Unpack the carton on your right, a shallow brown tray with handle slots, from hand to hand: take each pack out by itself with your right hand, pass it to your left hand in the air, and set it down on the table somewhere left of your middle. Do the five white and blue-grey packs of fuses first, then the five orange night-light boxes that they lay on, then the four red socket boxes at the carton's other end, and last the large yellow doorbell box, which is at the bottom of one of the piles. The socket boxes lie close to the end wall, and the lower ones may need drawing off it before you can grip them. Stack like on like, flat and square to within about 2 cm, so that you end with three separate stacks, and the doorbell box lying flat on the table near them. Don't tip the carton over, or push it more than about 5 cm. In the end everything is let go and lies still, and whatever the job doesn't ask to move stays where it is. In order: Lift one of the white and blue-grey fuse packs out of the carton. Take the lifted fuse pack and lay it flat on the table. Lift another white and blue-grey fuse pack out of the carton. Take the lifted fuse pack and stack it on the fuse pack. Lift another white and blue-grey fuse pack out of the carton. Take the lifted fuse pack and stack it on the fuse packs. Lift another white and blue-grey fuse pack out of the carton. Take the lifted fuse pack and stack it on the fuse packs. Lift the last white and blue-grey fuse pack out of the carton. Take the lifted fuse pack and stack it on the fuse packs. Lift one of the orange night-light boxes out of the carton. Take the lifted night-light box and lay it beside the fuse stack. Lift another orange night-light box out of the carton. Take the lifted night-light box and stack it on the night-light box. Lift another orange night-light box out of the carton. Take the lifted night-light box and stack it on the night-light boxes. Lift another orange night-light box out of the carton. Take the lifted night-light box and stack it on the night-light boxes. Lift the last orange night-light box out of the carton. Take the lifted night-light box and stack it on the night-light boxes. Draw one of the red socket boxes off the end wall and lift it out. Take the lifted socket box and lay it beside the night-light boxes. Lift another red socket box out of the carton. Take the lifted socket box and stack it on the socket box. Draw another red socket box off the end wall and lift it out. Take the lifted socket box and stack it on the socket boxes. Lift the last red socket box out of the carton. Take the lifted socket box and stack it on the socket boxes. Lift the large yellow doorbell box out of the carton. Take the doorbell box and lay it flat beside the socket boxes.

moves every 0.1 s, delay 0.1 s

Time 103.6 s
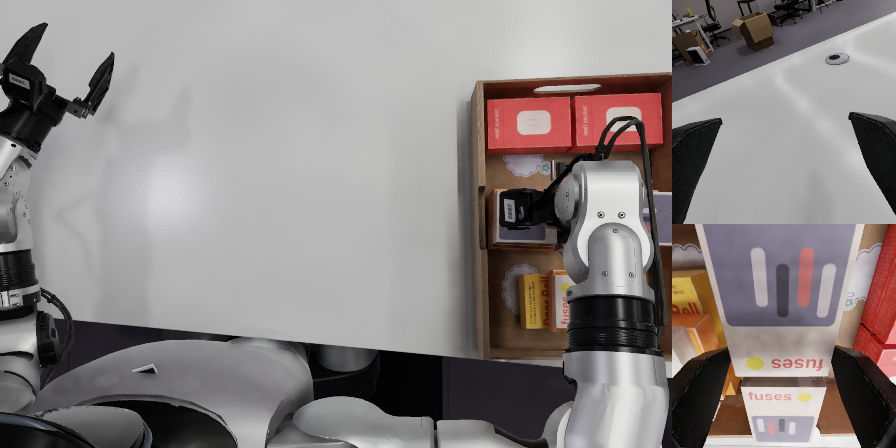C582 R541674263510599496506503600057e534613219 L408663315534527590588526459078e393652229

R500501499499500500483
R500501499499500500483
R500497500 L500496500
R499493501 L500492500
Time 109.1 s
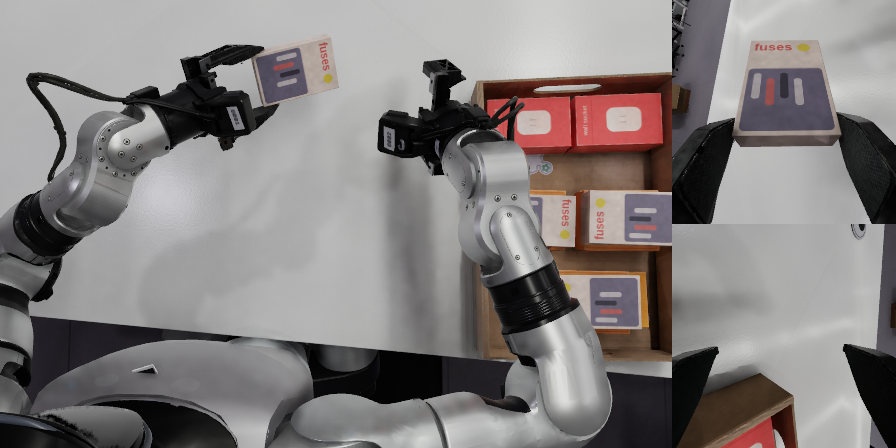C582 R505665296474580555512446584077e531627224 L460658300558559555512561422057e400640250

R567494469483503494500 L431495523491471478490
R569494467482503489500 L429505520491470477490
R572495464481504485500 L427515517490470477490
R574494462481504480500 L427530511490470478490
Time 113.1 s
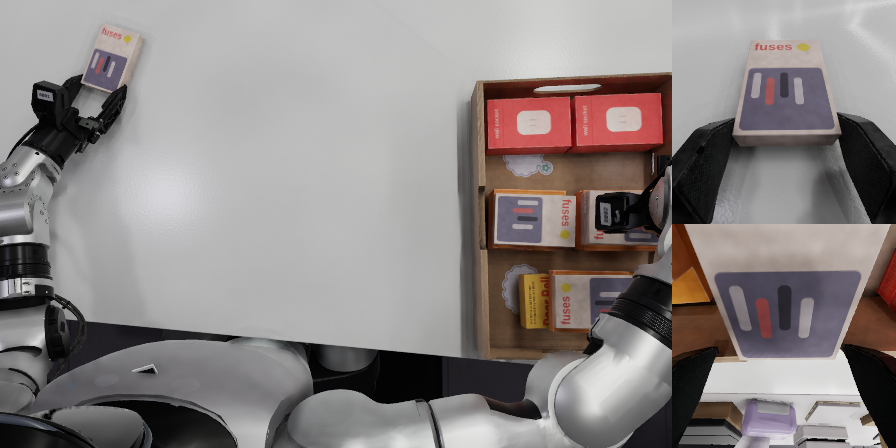C582 R569673261531595494509503600077e533618226 L402688311528551581594501467057e396653231

L502503499
L502502499
L501502499
L501502499
L501502499
L501502499
L501502499
R500500500500500500462 L501501499499500500522
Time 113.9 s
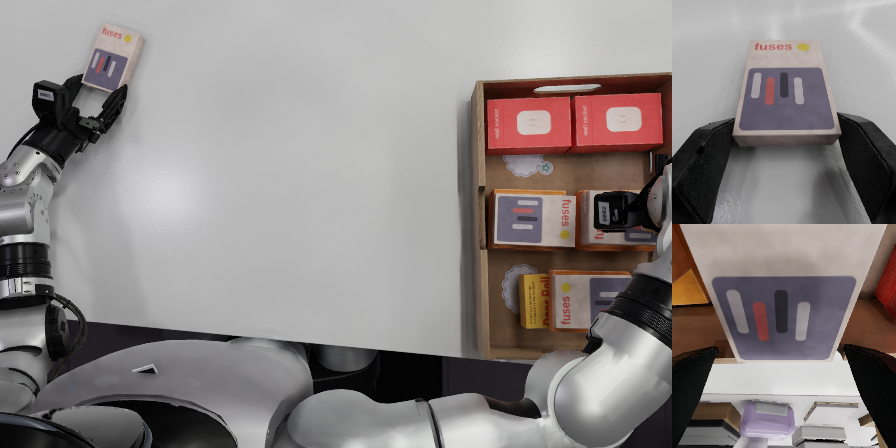C582 R569674262530595495508503600077e533618226 L402688311528551581594501467057e396653231

R500500500500500500462 L501501499499500500522
R500500500500500500475 L500499500501499500516
R500500500500500501483 L496497501
R500500500500500500483 L496497501
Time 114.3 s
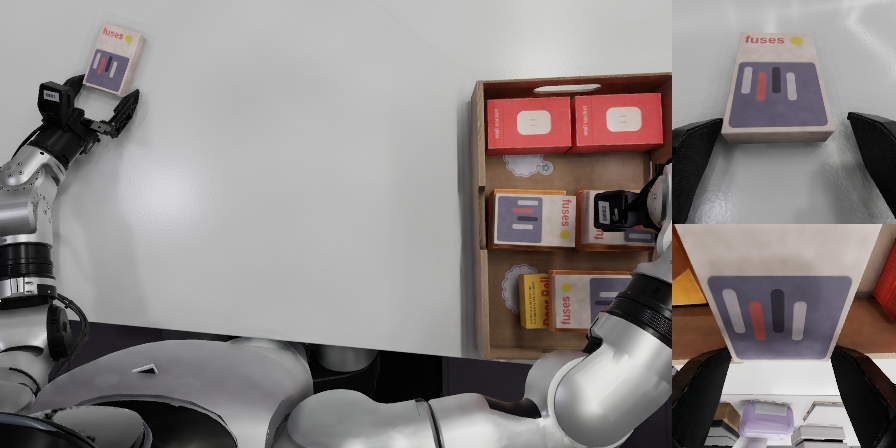C582 R569674262530595495508502600057e533618226 L404689310529552580594499466076e396653231

R500500500500500500483 L496497501
L497498501
R500497499 L498493501
R500493499 L499489501
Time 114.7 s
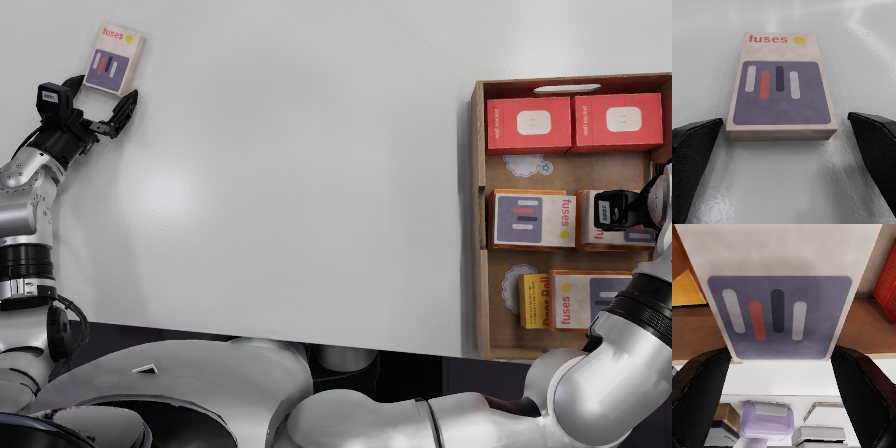C582 R569674262530595495508502600057e533618226 L403689310528552580594500467076e396653230

R493485506503500501490 L501473501500501501500
R486478513507500503490 L502460500
R467480529514499507490 L514444498502506503500
R452485542519499510490 L526437496504511506500
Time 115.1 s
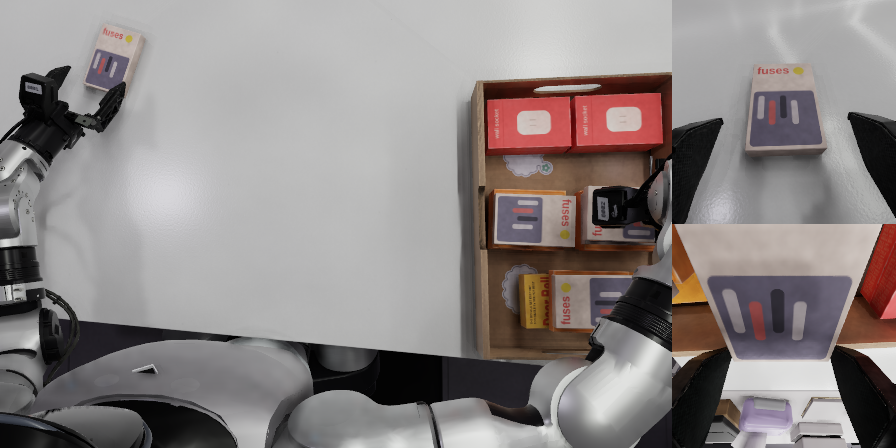C582 R566669264529596498508500600057e533617225 L403679310528552580594503465076e394652230

R436489556522498513490 L546443493507520513500
R430489562524498514490 L562452491509526517500
R425492559523498514490e496512514 L574469488510531521500
R428489553523499512490e494513516 L576481487511533523500
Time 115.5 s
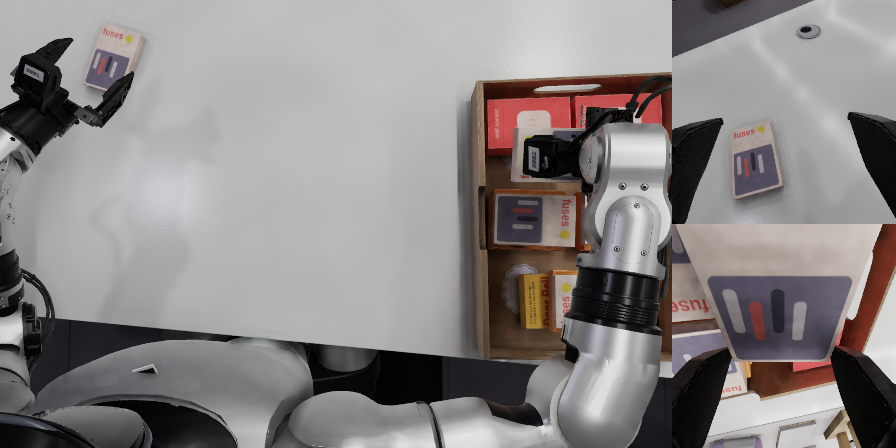C582 R545667283515597521507478597057e533619225 L418660308539550577581520446076e390648233

R428492540520498511490 L576489483511533524500
R426495531519497511490 L576491480512534524500
R429492522520498508490 L575491476512534524500
R429490518520498507490 L573493474512533525500
